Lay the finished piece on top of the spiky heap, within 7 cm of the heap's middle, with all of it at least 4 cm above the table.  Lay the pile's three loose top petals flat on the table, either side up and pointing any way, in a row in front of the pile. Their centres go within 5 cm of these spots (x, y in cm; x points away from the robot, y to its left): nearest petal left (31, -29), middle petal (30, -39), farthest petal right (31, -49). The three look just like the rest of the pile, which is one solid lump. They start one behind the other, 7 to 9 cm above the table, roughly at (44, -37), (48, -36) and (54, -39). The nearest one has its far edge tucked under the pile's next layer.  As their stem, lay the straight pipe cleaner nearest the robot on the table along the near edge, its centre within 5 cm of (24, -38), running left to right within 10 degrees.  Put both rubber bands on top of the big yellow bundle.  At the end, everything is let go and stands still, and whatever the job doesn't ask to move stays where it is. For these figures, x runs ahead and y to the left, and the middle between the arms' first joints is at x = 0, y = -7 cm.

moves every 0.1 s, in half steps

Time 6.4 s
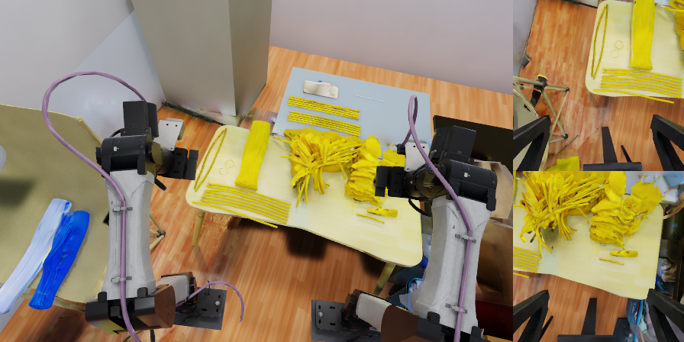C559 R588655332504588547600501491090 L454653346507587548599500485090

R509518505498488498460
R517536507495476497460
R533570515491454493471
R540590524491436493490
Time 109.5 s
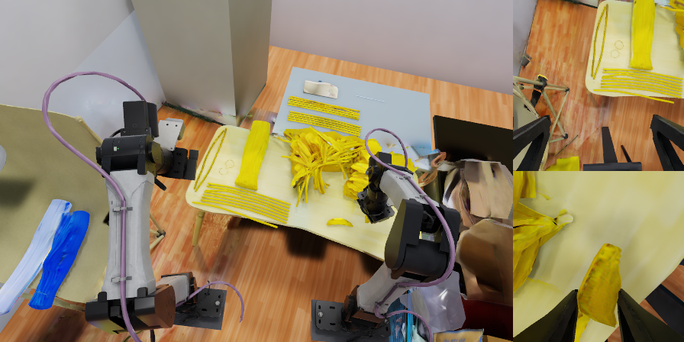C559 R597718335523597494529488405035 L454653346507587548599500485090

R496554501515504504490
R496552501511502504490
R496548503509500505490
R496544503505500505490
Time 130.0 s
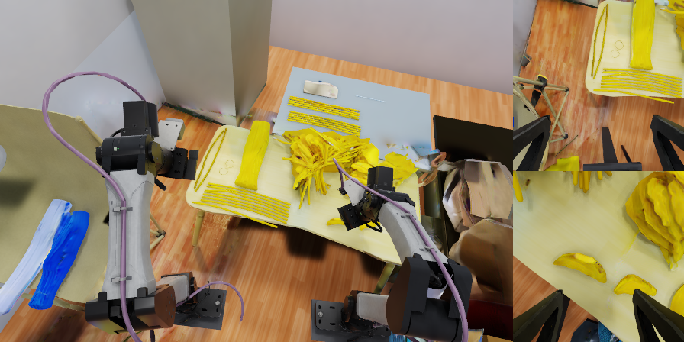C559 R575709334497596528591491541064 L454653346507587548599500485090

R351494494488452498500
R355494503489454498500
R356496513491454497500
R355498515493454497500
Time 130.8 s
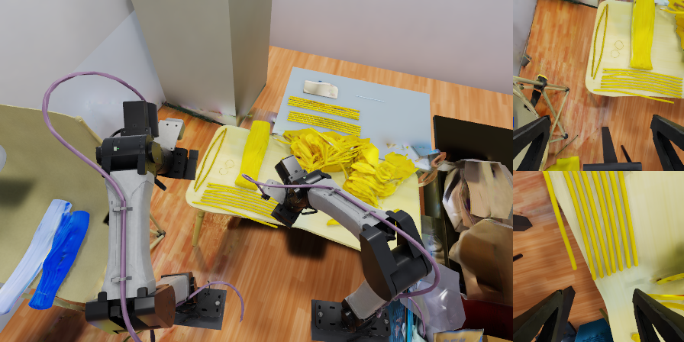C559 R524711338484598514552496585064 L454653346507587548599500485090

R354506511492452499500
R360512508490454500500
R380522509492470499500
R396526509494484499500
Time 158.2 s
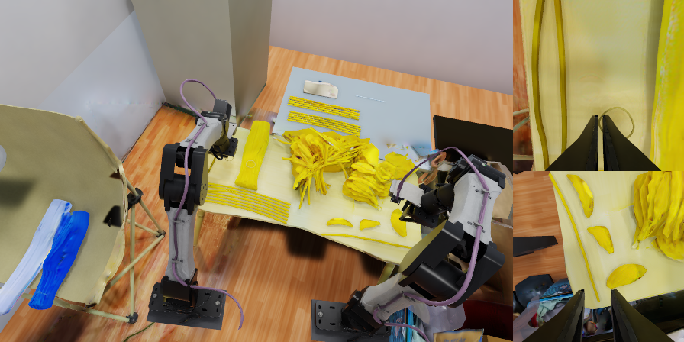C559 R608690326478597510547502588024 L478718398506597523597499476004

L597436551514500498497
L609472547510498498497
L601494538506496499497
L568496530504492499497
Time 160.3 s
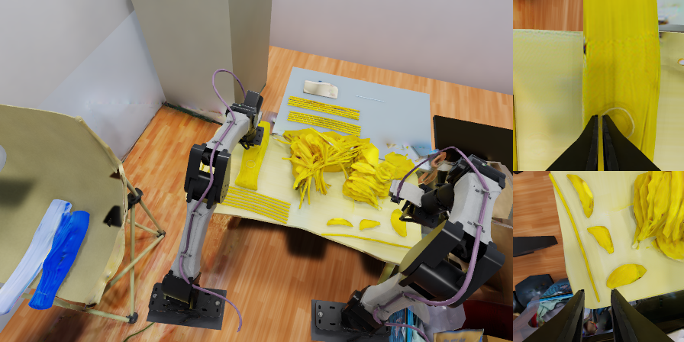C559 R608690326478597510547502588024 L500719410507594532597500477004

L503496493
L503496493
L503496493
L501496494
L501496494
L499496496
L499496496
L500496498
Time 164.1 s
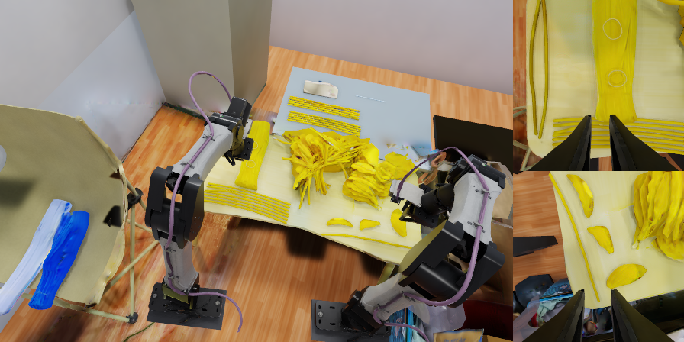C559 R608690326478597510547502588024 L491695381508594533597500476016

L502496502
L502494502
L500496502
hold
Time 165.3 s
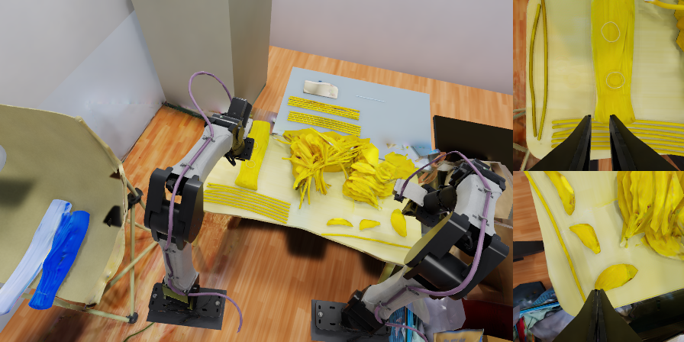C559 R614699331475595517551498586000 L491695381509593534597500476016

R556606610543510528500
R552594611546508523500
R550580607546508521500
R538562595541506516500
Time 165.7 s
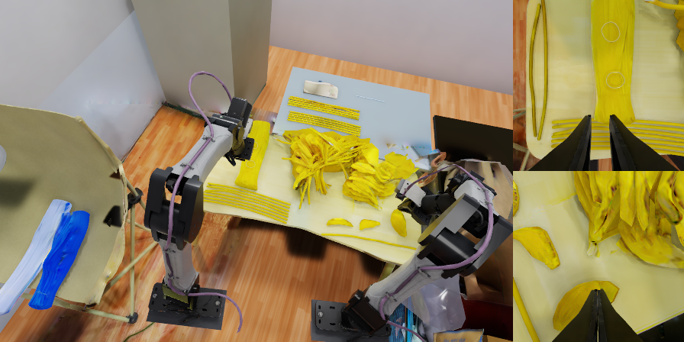C559 R622717343465588532557493582000 L491695381509593534597500476016

R528550585536504510500
R513546569526502508500
R501548559519502505500
R496544549513500504500
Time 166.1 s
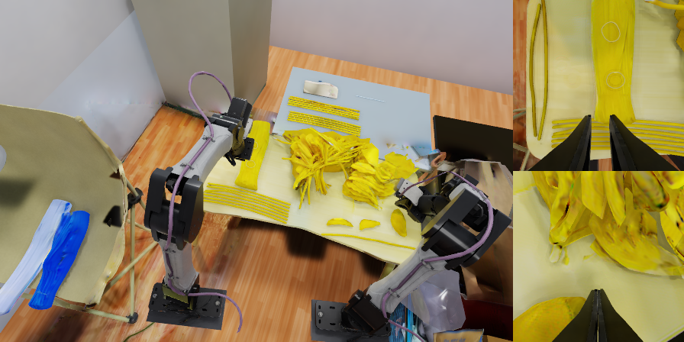C559 R625725351465584541559486580000 L491695381509593534597500476016

R491538544511500504500
R486528541509500507500
R488518538507500507500
R492512536505500507500
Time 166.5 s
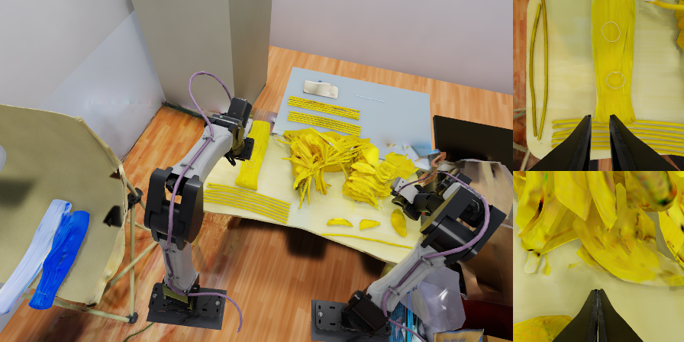C559 R625728354465584543559484579000 L491695381509593534597500476016

R494506539505500507500
R494506535505498507500
R493506530503498508500
R489506522503498508500
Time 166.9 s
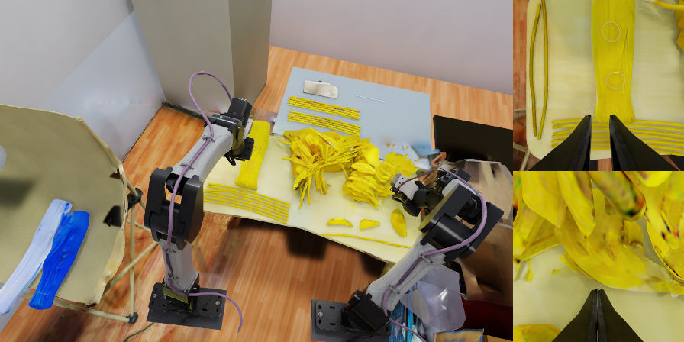C559 R626728358466583544559483579000 L491695381509593534597500476016

R486506516503500508500
R486506512502498510500
R486508512502498510500
R486508512501498508500
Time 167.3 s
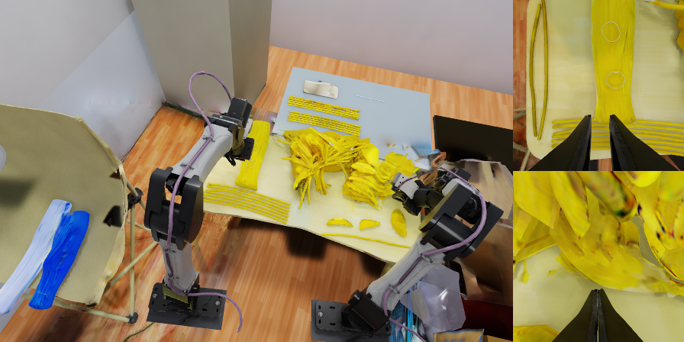C559 R627728359466583544559483579000 L491695381509593534597500476016

R483508511501498508500
R485506508501498508500
R489506506501498506500
R489506506
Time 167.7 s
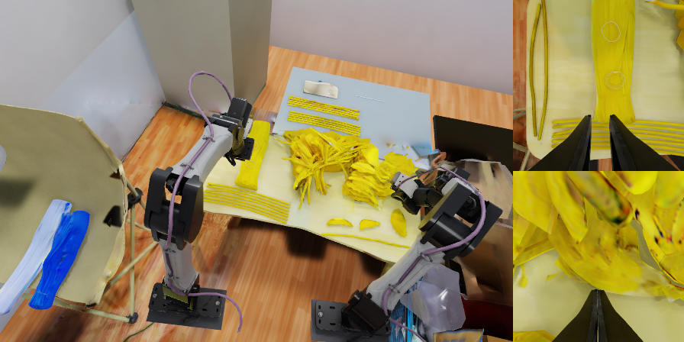C559 R626728360464582544559483579000 L491695381509593534597500476016

R490506504
R490506504
R492506501
R494506501
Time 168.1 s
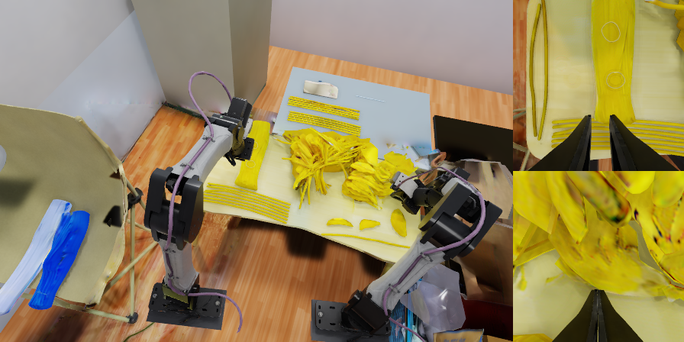C559 R626728360463582545559483579000 L491695381509593534597500476016

R494506499
R494506499
R496506499
R496506499
R496506499
R496506499
R496506499
R495506497
R497506496
R497506496
R504490489
R509474480
R514466475
R518458471
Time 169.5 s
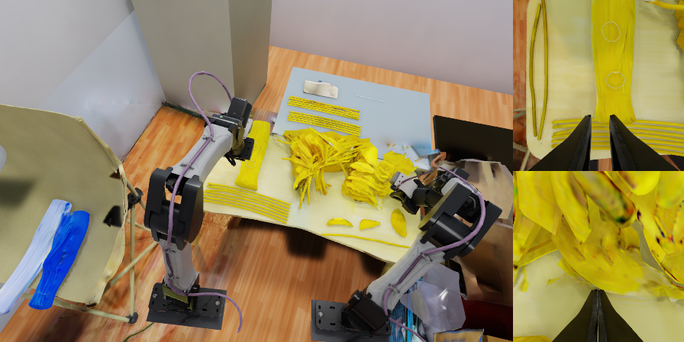C559 R624728359462581544558484580000 L491695381509593534597500476016

R518460475
R526460484
R531460491503504493500
R534458495505504493500
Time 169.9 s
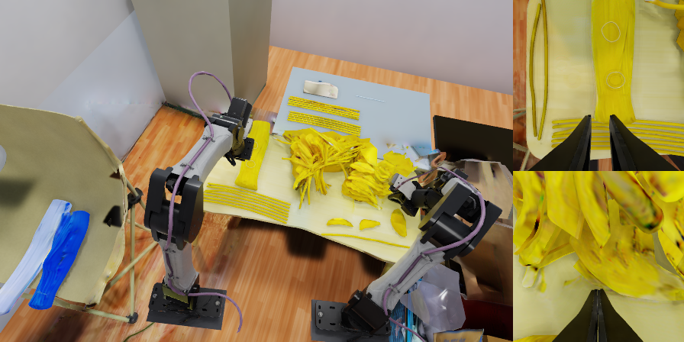C559 R623728357459581541558488581000 L491695381509593534597500476016

R536458494505506491500
R532462497507504491500
R524470496505504493500
R514472500505502493500
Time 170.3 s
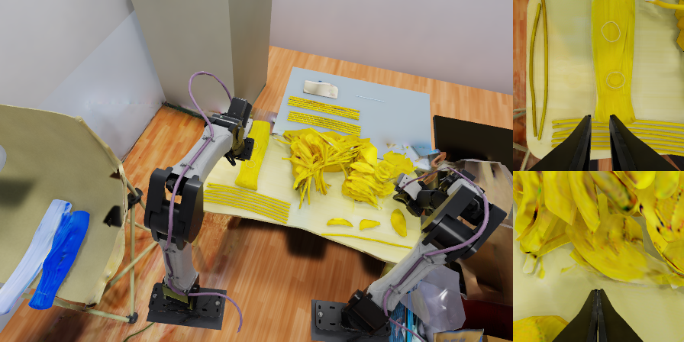C559 R626725357461581543559486579000 L491695381509593534597500476016

R507480503503500493500
R505488503
hold
R500506500
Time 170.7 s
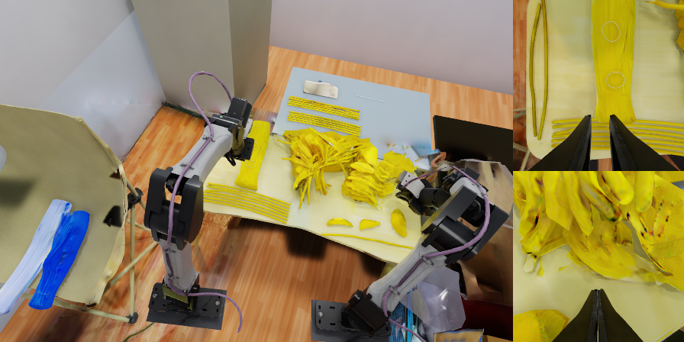C559 R627723357462581545559484579000 L491695381509593534597500476016

R500506500
R502506498
R502506498
R500506498
R500504500
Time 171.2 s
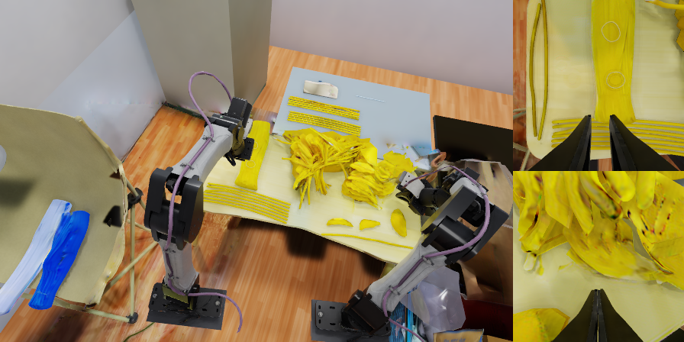C559 R627723357463582544559484579000 L491695381509593534597500476016

hold
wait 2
R499488494500500502524
R500472486500500502524
R495440470500500502516
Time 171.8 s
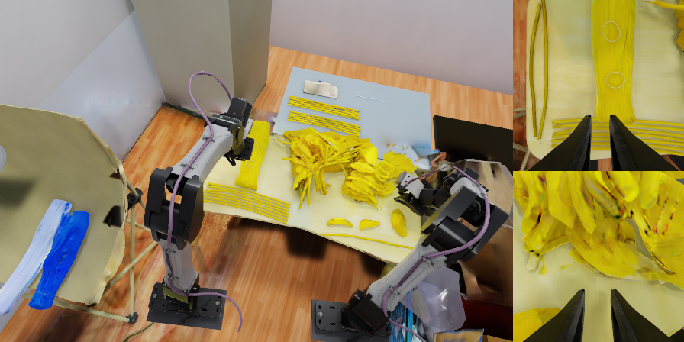C559 R627722356462582543559485580023 L491695381509593534597500476016

R495408458
R486384435489496492500
R473382417473492486500
R461402407461488482500
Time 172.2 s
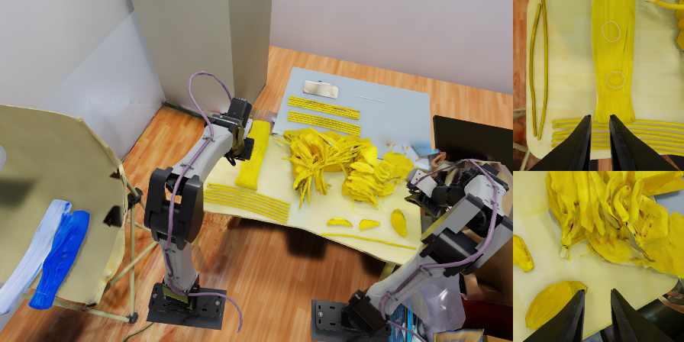C559 R627705348467586540557484580023 L491695381509593534597500476016

R456422402455488483500
R455446410455488487500
R458458418458490489500
R469468434466492491500
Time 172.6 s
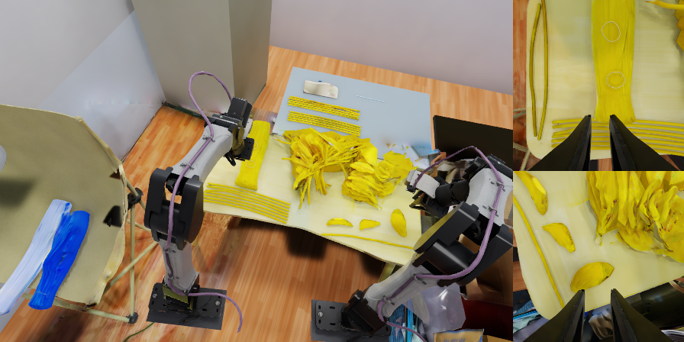C559 R622696338473593524553493585023 L491695381509593534597500476016

R477472447474494492500
R484480464483496497500
R490486477489498498500
R492492487494498499500
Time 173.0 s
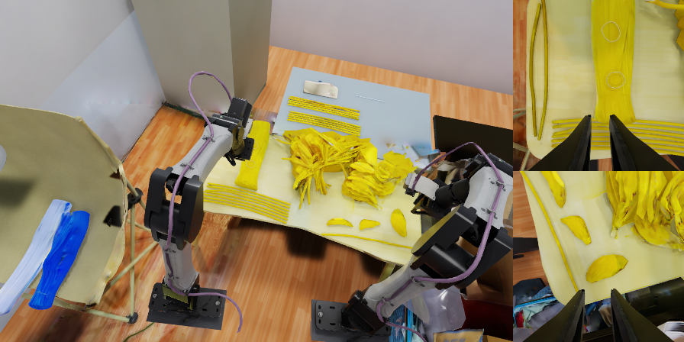C559 R620693332475596514551500586023 L491695381509593534597500476016

R492492491
R493492495
R493492495
R493492497
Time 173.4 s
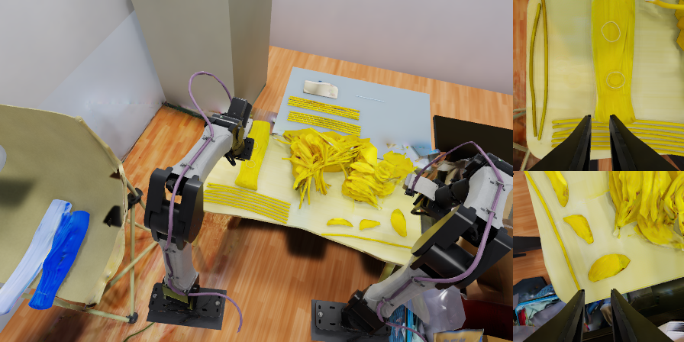C559 R620693332475596513550501586023 L491695381509593534597500476016

R496494499
R498496498
hold
hold
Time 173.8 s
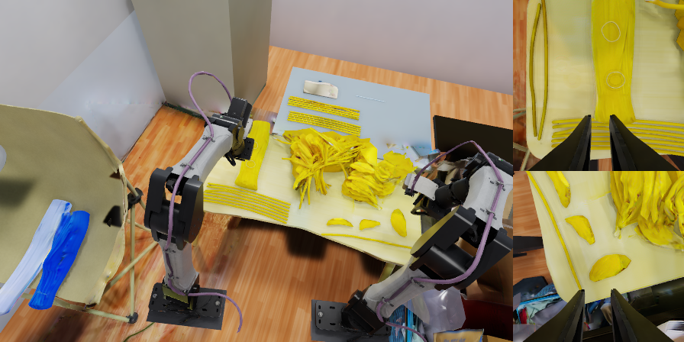C559 R619692331476596513550501586023 L491695381509593534597500476016

hold
hold
hold
hold
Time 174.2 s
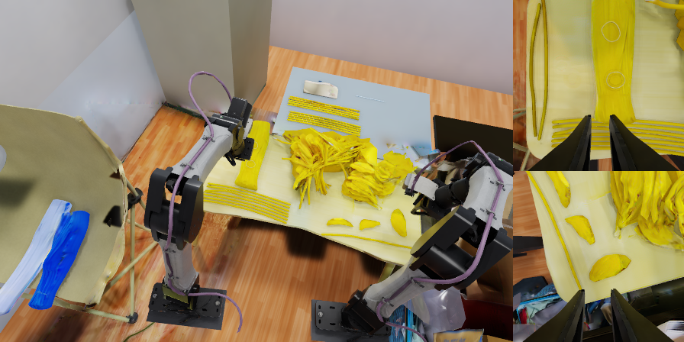C559 R619692331476596513550501586023 L491695381509593534597500476016

hold
hold
hold
hold
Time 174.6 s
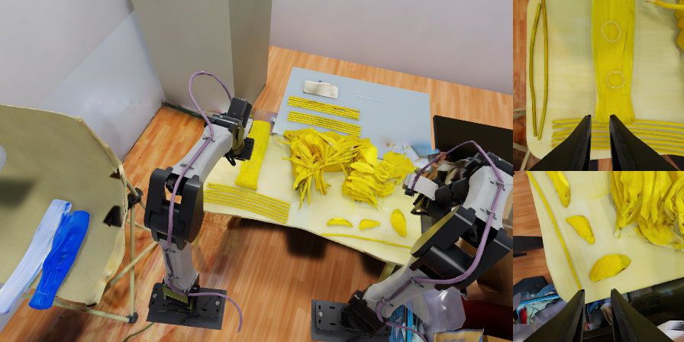C559 R619692331476596513550501587023 L491695381509593534597500476016

hold
hold
hold
hold
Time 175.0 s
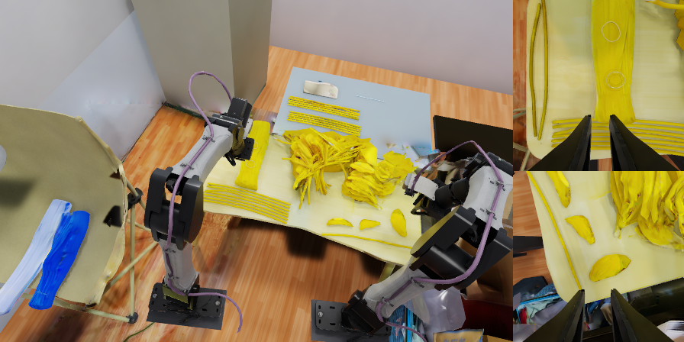C559 R619692331476596513550501587023 L491695381509593534597500476016

done
